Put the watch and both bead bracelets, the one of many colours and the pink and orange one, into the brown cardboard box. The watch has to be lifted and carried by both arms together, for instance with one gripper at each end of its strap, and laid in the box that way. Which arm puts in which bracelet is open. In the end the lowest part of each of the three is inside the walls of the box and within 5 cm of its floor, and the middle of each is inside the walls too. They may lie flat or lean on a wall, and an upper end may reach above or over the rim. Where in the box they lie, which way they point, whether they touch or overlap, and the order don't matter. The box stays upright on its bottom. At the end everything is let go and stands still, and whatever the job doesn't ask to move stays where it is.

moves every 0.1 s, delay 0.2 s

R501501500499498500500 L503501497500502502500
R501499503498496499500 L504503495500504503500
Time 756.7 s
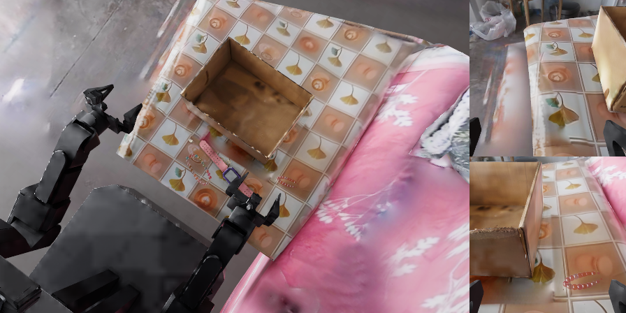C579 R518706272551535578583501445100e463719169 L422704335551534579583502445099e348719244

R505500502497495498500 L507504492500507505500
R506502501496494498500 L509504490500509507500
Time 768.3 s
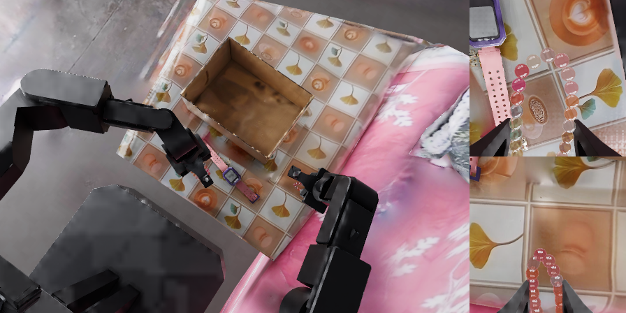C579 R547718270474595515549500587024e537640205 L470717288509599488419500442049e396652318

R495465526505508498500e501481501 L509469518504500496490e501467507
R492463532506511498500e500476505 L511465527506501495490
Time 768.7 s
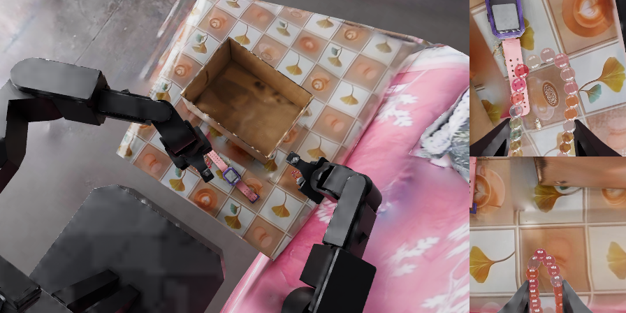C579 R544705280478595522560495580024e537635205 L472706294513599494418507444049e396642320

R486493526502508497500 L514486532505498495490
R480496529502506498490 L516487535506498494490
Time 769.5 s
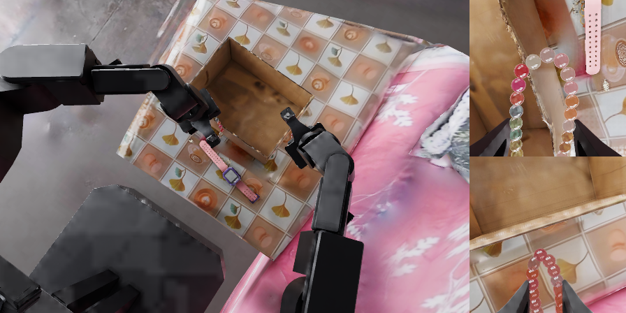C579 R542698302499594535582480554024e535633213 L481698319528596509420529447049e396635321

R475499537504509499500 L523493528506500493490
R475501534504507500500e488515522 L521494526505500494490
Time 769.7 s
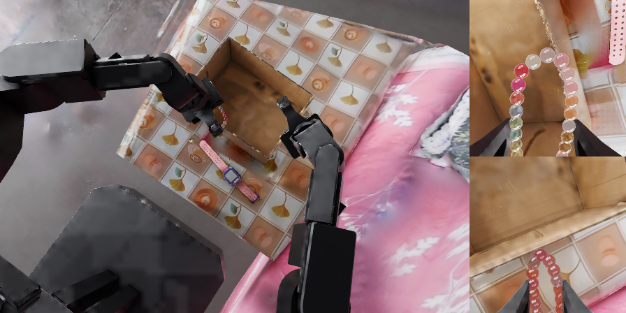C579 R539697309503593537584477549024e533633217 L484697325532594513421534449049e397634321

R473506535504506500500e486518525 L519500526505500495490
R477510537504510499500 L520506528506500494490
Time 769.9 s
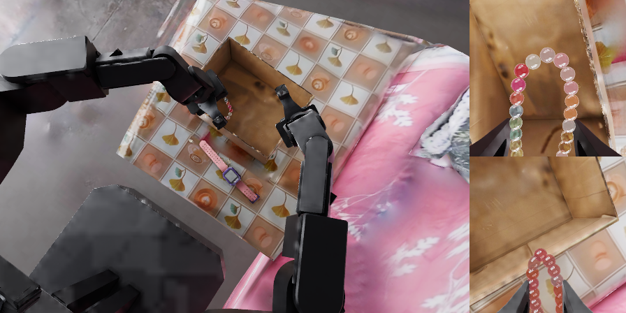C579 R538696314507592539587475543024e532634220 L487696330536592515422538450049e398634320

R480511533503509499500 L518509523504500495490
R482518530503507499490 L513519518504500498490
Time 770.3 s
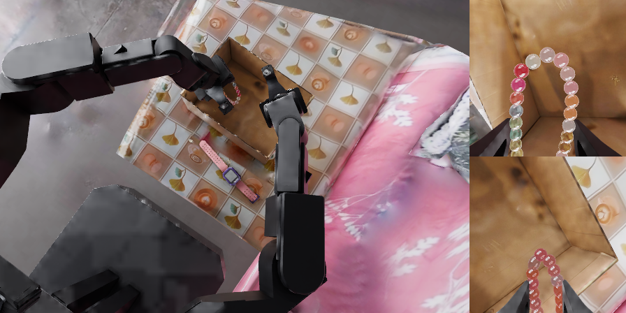C579 R531698328516588544591469529024e525639230 L493698342544587522426549455049e402633318

R488538516500505500500 L507537505
R492540512500504500500 L504543501500500501490
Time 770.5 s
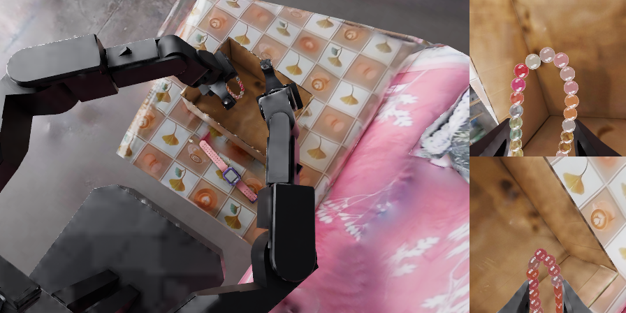C579 R530701331519588544592468524024e523641234 L495700345546585524427552456049e404633318

R495538506498504500490 L503537498e512524492
R497541501497503500490 L503536495e511524491
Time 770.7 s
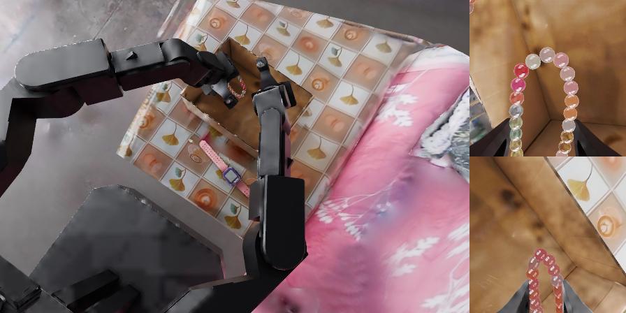C579 R528706335520587546592468521024e519644237 L496705348547585525428553456049e406636316

R496541501499501500504 L506536492
R497541499 L506535492
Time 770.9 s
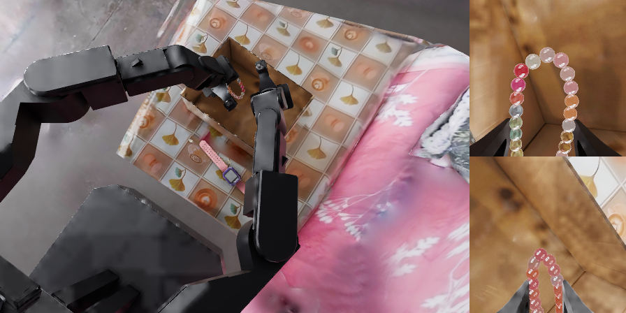C579 R528714336522587545593467518024e516648240 L495713349546585525427553457049e408640315

R495541497 L504533491
R495533498 L503528493
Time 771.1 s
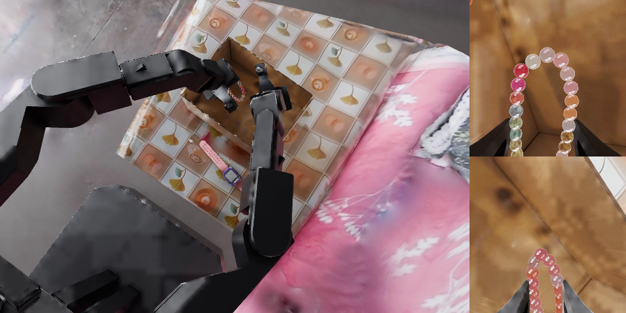C579 R528720337522586545593467518024e513650242 L496718348547585525428553456049e410644314

R495526499 L502524494
R496519499 L503518493
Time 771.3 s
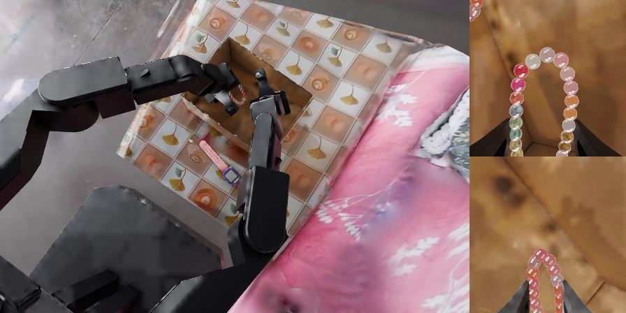C579 R528725336522587545593467518024e512652243 L496722348547585525428553456049e411645313

R496516498 L504515492
R495514499 L504513492
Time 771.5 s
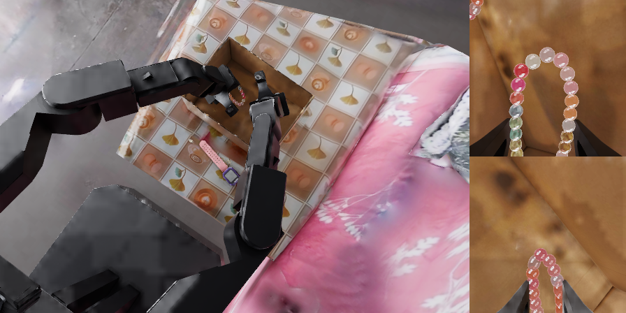C579 R529728336522587545593467517024e510654244 L496725349547585525428553456049e412647311

R493513500 L504513491
R491512500498499501515 L504512491500501501515
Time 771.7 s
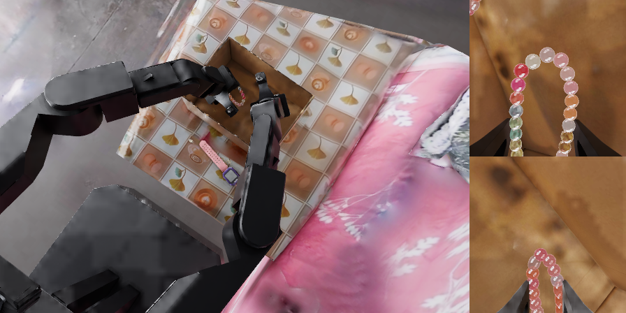C579 R529729336523587545593467517024e509654245 L496726349547585525428553456049e413647311

R492510499498499501515 L503510491500501501515
R494509499499500501510e497508500 L504508491500501501512
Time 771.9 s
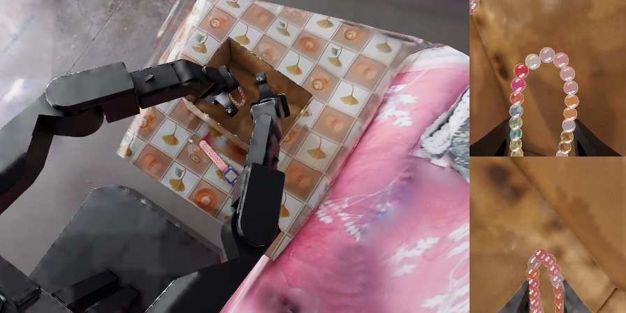C579 R529730336522587544593467517028e509654245 L496726349547585525428553456051e413648311

R493508499e497508499 L504508490
R491509500 L504508491
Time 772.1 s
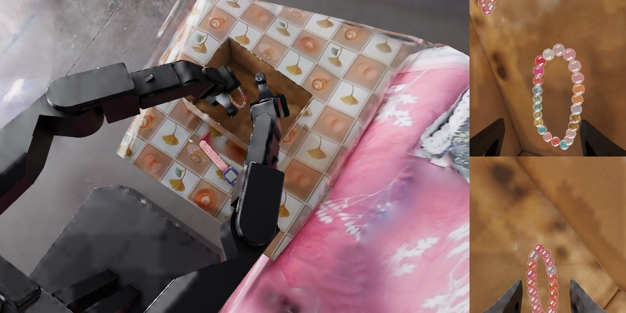C579 R530730336524587544592466519038e509655245 L496726349547585525428553456062e413648311

R492506500 L504508490
R496502501 L504507491
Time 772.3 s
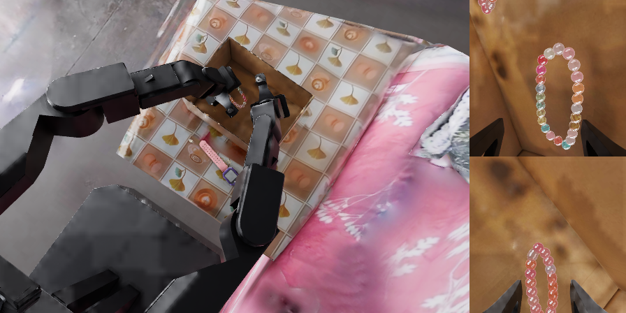C579 R528732336522587544593468518038e508655245 L496727349546585526428553456062e413648310

R499497500 L503504495
R499493500
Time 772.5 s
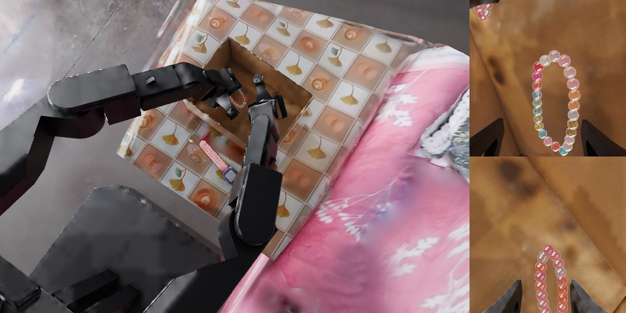C579 R527732336522587544593468518038e508656246 L497728347546585525427553456062e414649310

R500483500 L499497502
R500473501 L499494501
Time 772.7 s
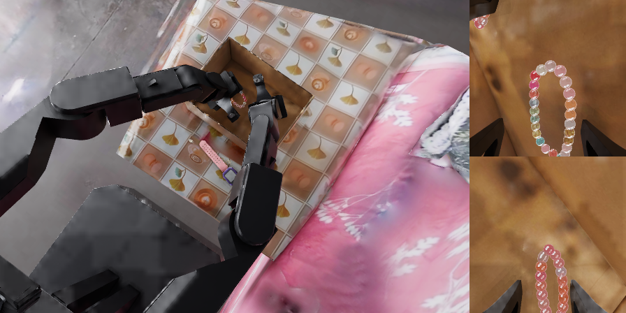C579 R527732336522588543593468518038e508656246 L497729346546585525427552456062e414649310

R505460499 L500484501
R512448499 L500476501
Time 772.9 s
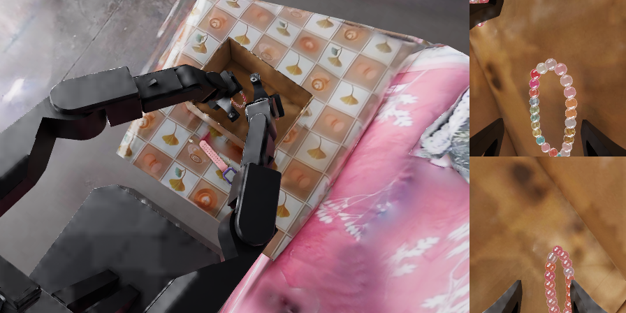C579 R523730336520589542593469520038e509655244 L497729347546585526427552457062e414649310

R510435496502498499500 L501462504
R505432491501495499500 L499451510
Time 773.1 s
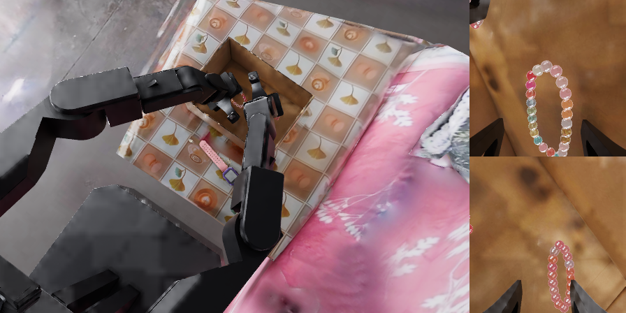C579 R524725335520589541593470520038e512654243 L497728345545586525426551457062e414648310

R502440476499491500500 L498442508500499498500
R502449463496489500500e533487459 L497439503499498498500
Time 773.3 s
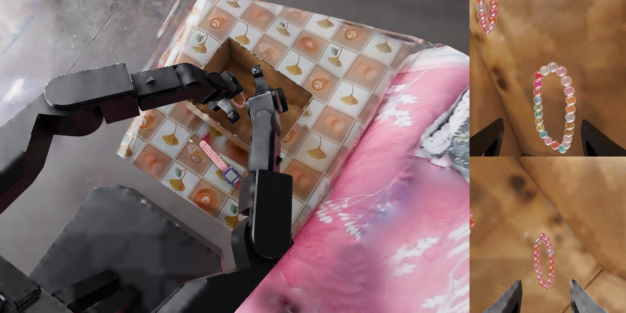C579 R525711333520590540593470522038e518648238 L497720345544586525426551457062e411645312

R503468459496489500500e529495459 L496447498498498499500
R502479463498490500500 L493457495497498500500
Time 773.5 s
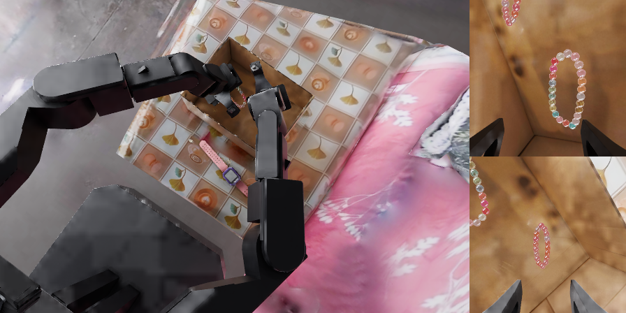C579 R525702326516592536591472531038e523645232 L496710345543587525426550454062e408640315

R499491460495489500500 L491464494497497501500
R500494472497493500500 L493474498
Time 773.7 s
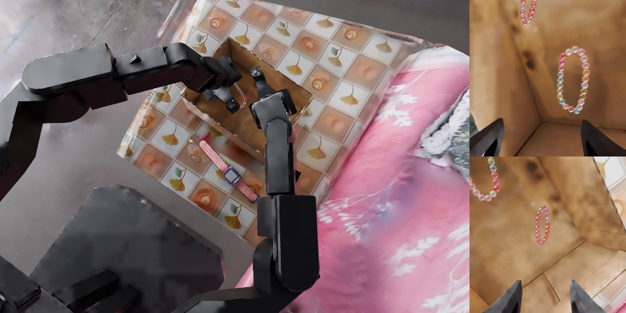C579 R525698322514592537589472535038e527644227 L495704344542588524426548453062e407637316

R502496471496494499505 L492480498498497500496e487501506
R498498465494491499505 L486485494496494503500e486506505
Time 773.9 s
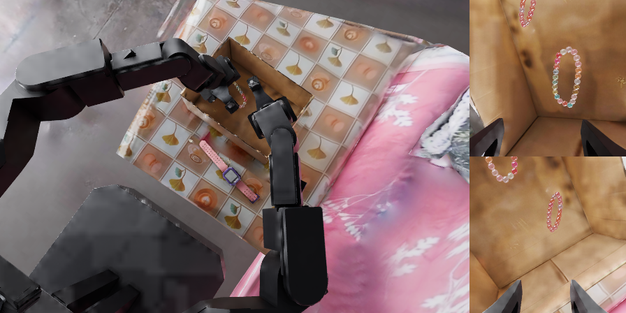C579 R524696314511593534587474543038e530643221 L494699341540589522426546450062e405636317

R500497458493489499500 L486488489494494502500
R504498469495494499500 L488497493496497501500
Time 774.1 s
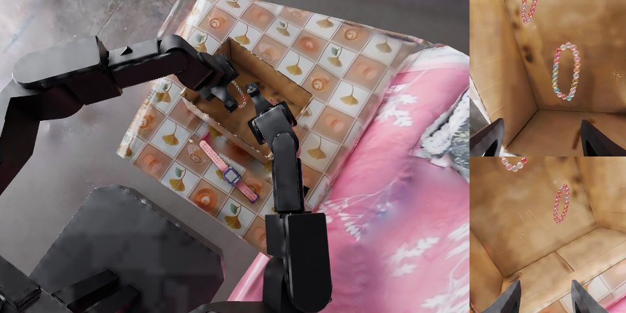C579 R522696309508595531584477550042e532642217 L492695340536590523428543446058e403636318

R502497471496494499500 L486500490495496502500
R496496465494491500500e510484479 L482498486494493505500
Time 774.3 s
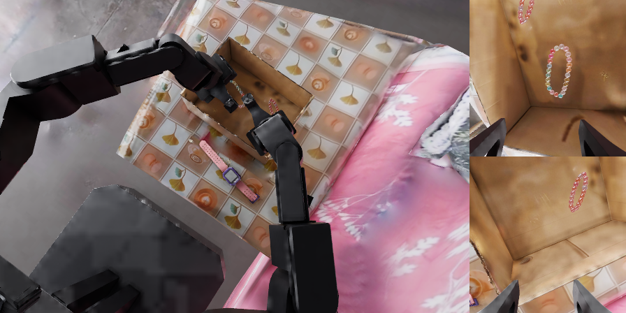C579 R522696304507596528581479554042e533642215 L491694338535591522428541444058e402637318

R497496458493489499500e511480474 L482497482494493505500
R502494457493489497500 L483498479493493504494
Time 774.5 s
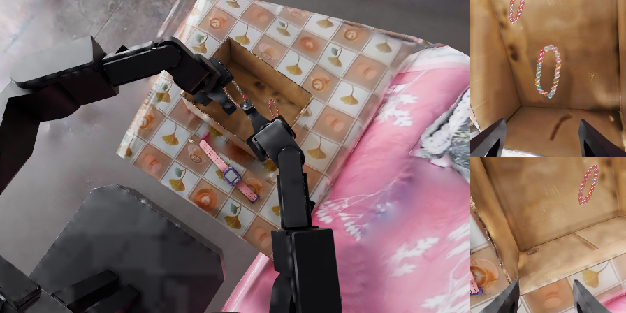C579 R519697297502597523578484561042e535640211 L487694334529594519429534438058e400639319

R497490461494489499500 L483498477493493505494
R495494463494489499500 L484498478494493505500
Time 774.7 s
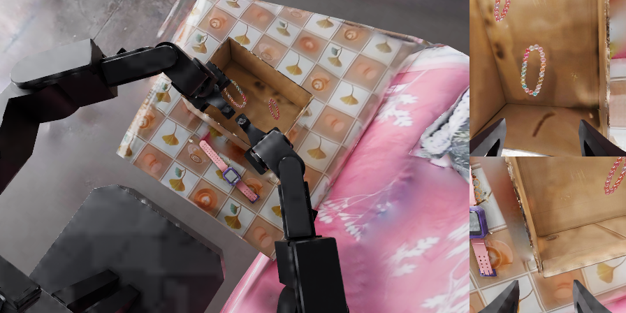C579 R519697291502598519574486566042e536638208 L485694331525595517431530434057e399641319

R494501463493489499500e505480483 L485499475494493505500
R492505462493489499500e504479485 L484500471493493506500e491491504
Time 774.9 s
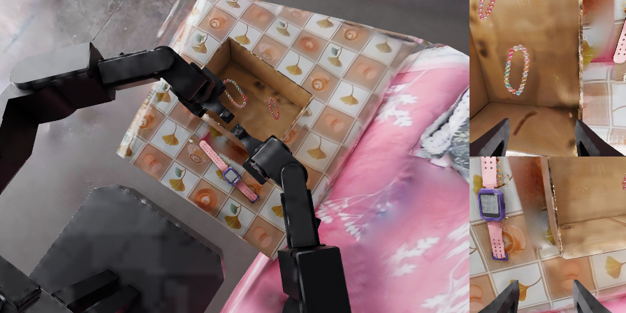C579 R517696284500599514568490572042e537636204 L482694326520597513434523429052e397642319

R495505467494491497500 L486501475494494505500e493485505
R493516475495493499505 L487505481498496506496
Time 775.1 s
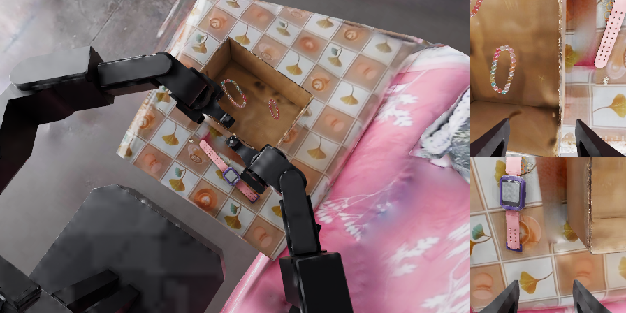C579 R514698276499600507561495579042e538633202 L480694317515599506440514421052e397643320

R491527480495493500505 L491505481496495504500
R491531482496494500500e499504502 L493511479496496504500e500494501
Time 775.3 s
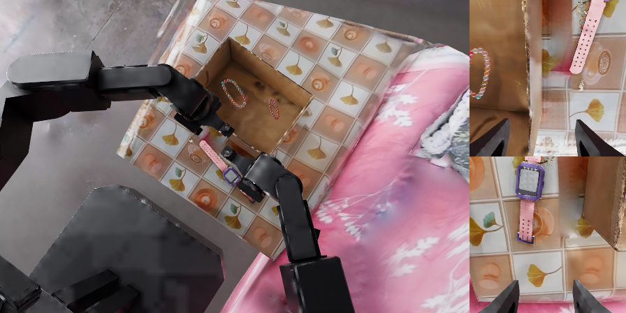C579 R513699273499600505557496582044e538632201 L478696313510599505442509419051e396642320

R489536487496496500500e498507508 L495523479496497503500e505495499
R493535494497497498500 L496528484499499504500
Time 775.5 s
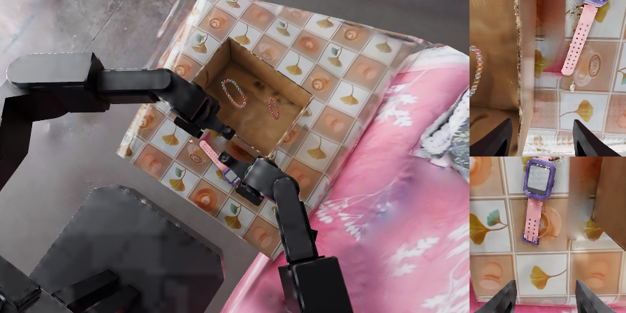C579 R511705270497600503554499584046e538633201 L477698309508600501446505416049e397642320

R489535503 L500525486499498502500
R491527502 L503518487
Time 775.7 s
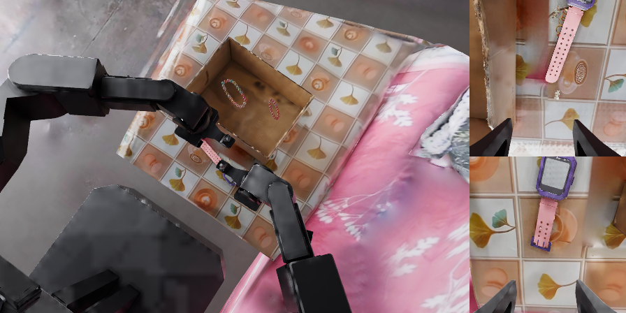C579 R510711269499600501552499585046e538635203 L475704307504600500447503415049e398642319

R498518500 L503523486e513496495
R503512502 L504522491e515490496
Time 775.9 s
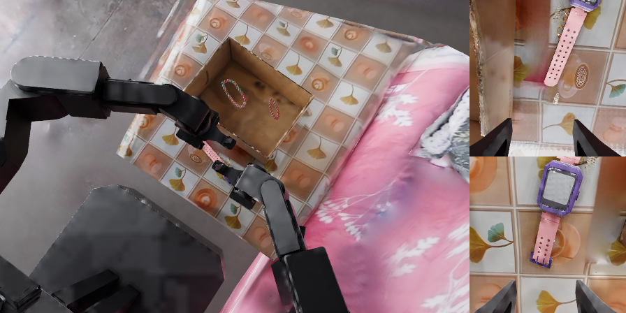C579 R506718269498600500551501586046e537638205 L476708304504600500448502414049e399643319

R502512503 L502518496
R499512501 L506512499500500500500
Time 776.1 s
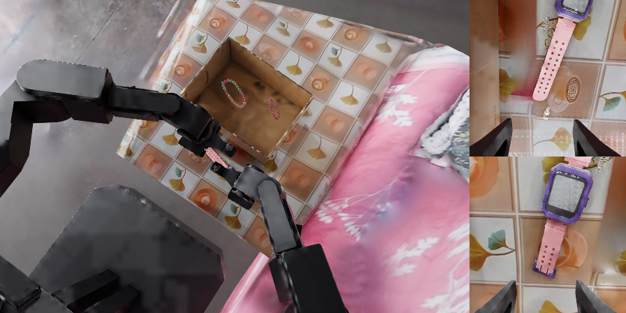C579 R507719270499600501552500586046e536640206 L476714301503600498447500415049e401644318

R500511500 L505511499
R501507500 L502509499e508496497
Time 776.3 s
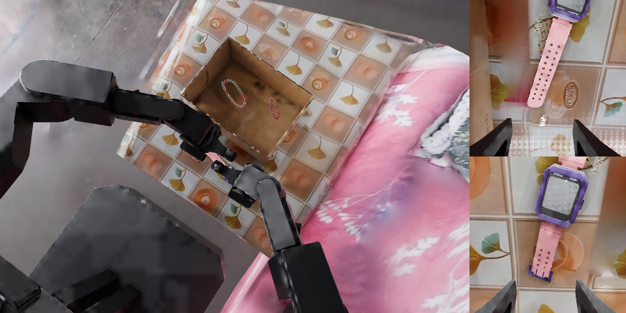C579 R506721270498600501551500586046e536641207 L478716301504600499448501415049e403643317

R502504499 L500510497e508495497
R502503499 L501507499
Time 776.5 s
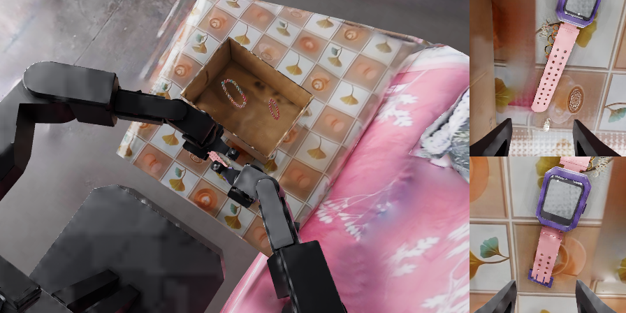C579 R506722270498600501552500586046e536641207 L478718300505600498448501415049e404644316

R502503499 L505502502
R502503499 L505502501
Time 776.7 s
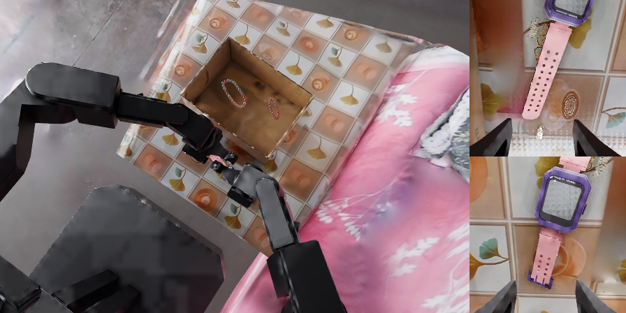C579 R506722270498600501552500586046e536642207 L477721299503600497447499415049e405644316

R502503499 L503504500
R501502499 L503505500
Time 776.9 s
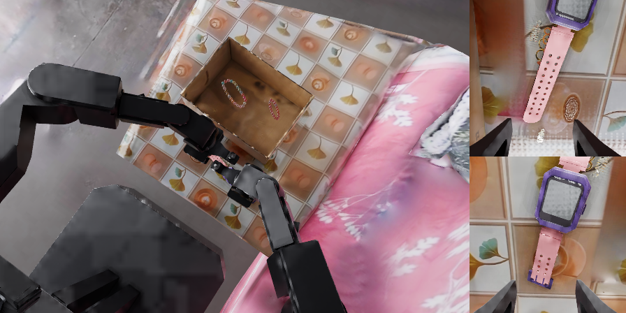C579 R506722270499600501552500586046e536642207 L478721299503600497447500415049e406644316

L502504499
L501503499e504497498
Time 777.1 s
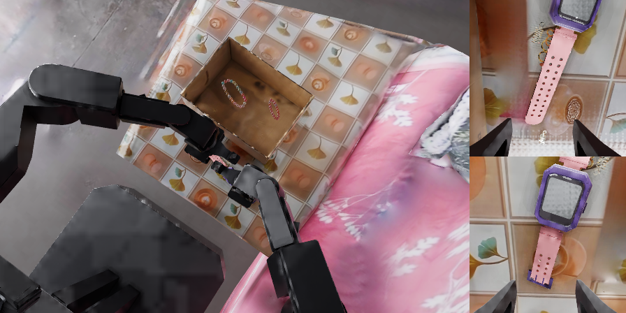C579 R507723270499600500552500586046e536642207 L479721299504600498447500415049e406644315

L500502499e504496499
hold
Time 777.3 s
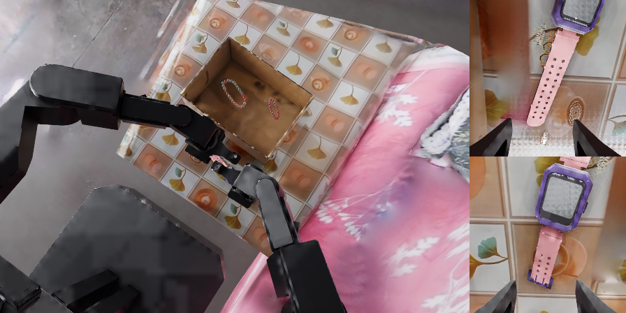C579 R507723270499600500552500586046e536642207 L479723299504600498447501415049e407644315

L502496500
L503495501
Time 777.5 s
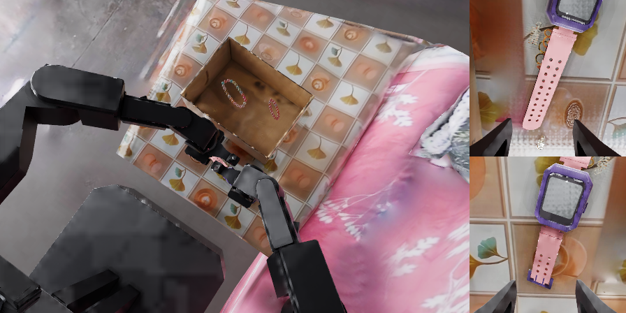C579 R507723270499600500552500586046e536642207 L478724299503600498447500415049e407644315

L502496501
L502497501
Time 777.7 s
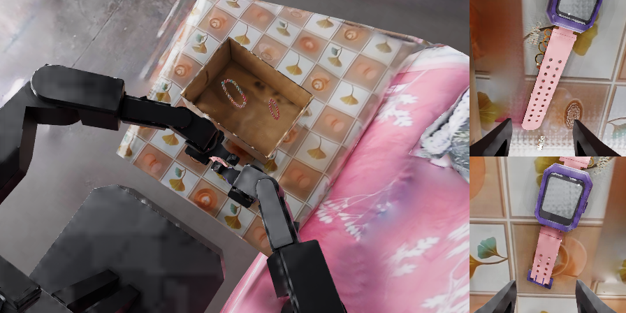C579 R507723270499600500552500586046e536642207 L478724299503600498447500415049e407644315

hold
hold
